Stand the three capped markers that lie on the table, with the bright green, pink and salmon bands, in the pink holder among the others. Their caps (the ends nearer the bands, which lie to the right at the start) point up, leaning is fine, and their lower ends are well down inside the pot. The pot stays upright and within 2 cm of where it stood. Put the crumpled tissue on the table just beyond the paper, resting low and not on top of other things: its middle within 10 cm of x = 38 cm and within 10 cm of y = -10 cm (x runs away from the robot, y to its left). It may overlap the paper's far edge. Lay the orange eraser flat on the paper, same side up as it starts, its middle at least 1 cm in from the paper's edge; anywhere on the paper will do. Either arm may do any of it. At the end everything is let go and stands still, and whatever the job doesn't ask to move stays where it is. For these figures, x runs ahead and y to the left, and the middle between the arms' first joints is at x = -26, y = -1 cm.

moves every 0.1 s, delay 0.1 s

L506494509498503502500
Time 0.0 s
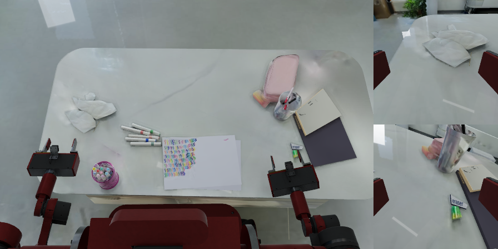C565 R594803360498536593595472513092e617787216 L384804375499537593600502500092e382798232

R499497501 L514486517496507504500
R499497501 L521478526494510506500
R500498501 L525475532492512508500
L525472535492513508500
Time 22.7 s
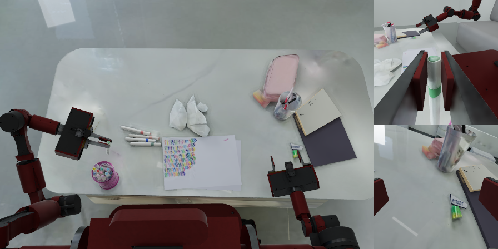C565 R594803360498536593595472513092e617787216 L437767356596520479478502402012e386788306

L481483483495498486490
L486488487496499489490
L493494493499500494490
L498499498
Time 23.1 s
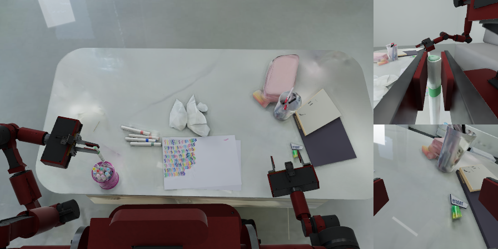C565 R594803360498536593595472513092e617787216 L429761349598500480480500402012e385791299

hold
hold
L500506500
L500512500
L501513500
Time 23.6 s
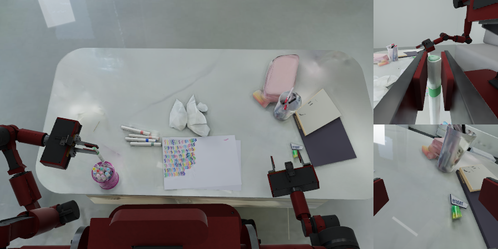C565 R594803360498536593595472513092e617787216 L429762349598499480480501402012e385792298

L501513499
L502512498
L503512497
L502513497
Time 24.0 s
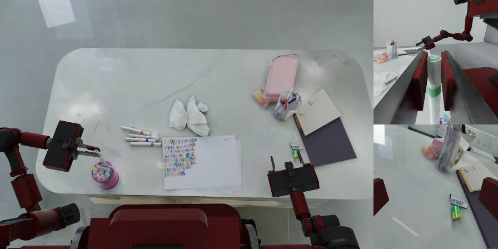C565 R594803360498536593595472513092e617787216 L429768349598500481481501402012e386793296

L502513498
L501513499
L500513499
L500513499
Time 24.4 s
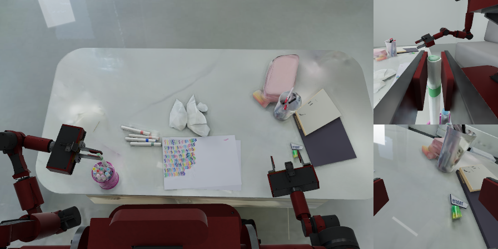C565 R594803360498536593595472513092e617787216 L430773348598500481481501402012e386794294

L500513500
L500513500
L500513500
L500513500
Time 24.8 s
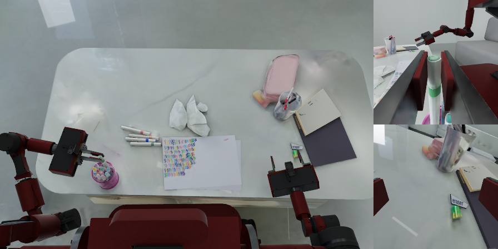C565 R594803360498536593595472513092e617787216 L430779348598500481481501402012e386794292

L500513500
L500513499
L500513499
L500513500
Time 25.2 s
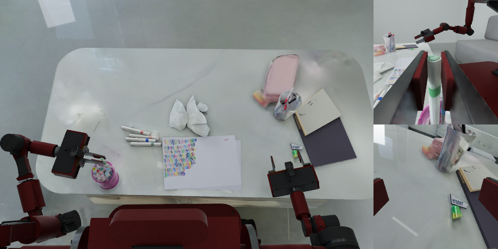C565 R594803360498536593595472513092e617787216 L430785348598499481481501402012e386795291

L500513500
L500512500
L500512500
L500507500500499500515
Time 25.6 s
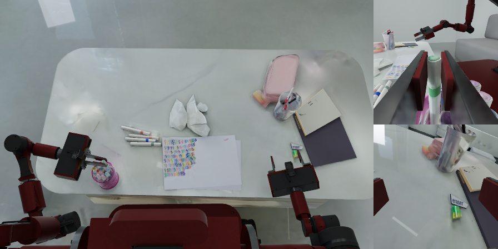C565 R594803360498536593595472513092e617787216 L430790348598499480480501402012e386795291

L500502500500499500515
hold
hold
hold
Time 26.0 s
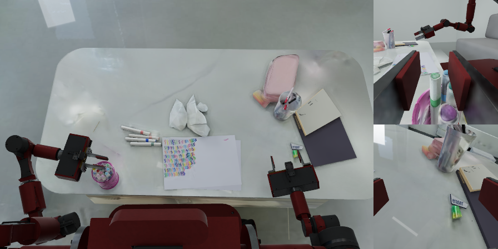C565 R594803360498536593595472513092e617787216 L430791348598499481481500402028e386795290

hold
L501487500500500501500
L502475501
L508475507502500508500
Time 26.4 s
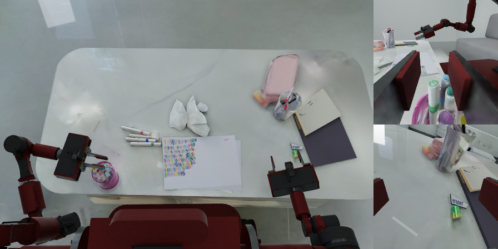C565 R594803360498536593595472513092e617787216 L430788348598501481481499402028e386795291

L515478513503500515500
L517481514503500517500
L517484514504499517500
L516485515504499516500
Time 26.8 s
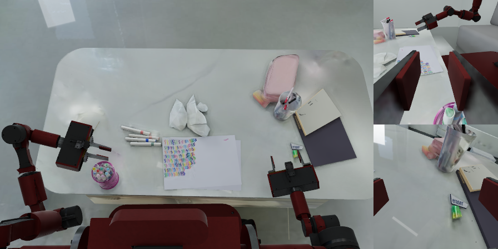C565 R594803360498536593595472513092e617787216 L436779353596522482482499402028e387792299

L516484514503500516500
L512487511502500513500
L509490509502500510500
L505495504502500505500
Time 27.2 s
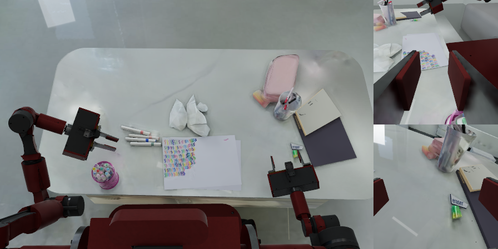C565 R594803360498536593595472513092e617787216 L442773358589543483483498402028e389787309

hold
hold
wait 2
L503502502499500501500e501499502
L512509507496500504500e505496506
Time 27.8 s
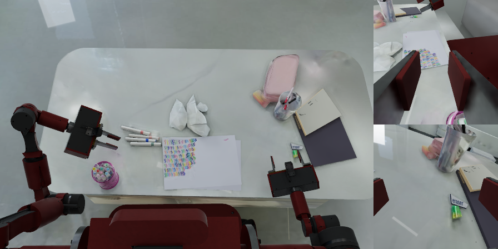C565 R594803360498536593595472513092e617787216 L444772359588546484482499402028e390786311

L524517513494501507500e511493512
L535525516493502512500e516489517
L542533517493502517500e520486521
L545540517494502521500e523483522
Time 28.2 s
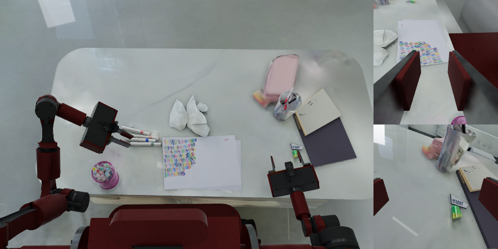C565 R594803360498536593595472513092e617787216 L455782365580556478482487403028e395782316

L543545516497502525500e526480523
L536547516502503528500e527478523
L528546517507503530500e528476522
L518541521511503530500e528475519
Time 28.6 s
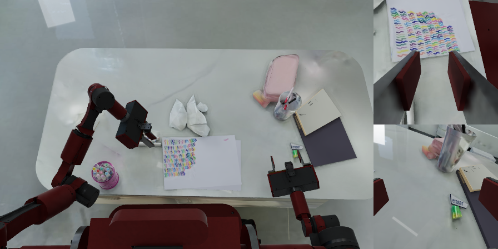C565 R594803360498536593595472513092e617787216 L472803372551582474486478403027e406773326

L509532524513503528500e527475517
L502522526515503526500e524477514
L499513526515503521500e520481510
L498506522512503515500e515485507
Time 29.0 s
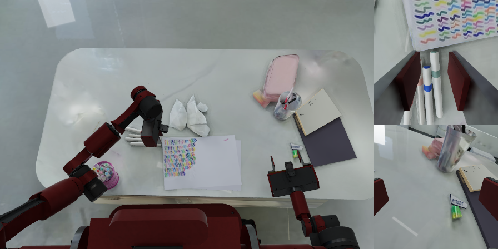C565 R594803360498536593595472513092e617787216 L475816383512599491488492401027e416764333

L499502514507502509500e509491504
L500500505503500503500e503497501
hold
hold
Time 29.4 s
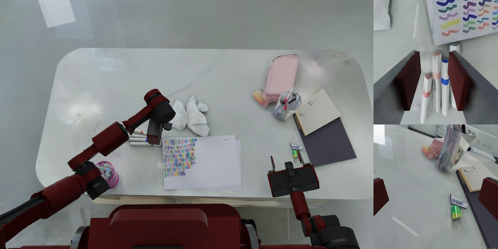C565 R594803360498536593595472513092e617787216 L475817387501600500487500401027e420760335

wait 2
L499502500
L499504500
L500505499
L500504499
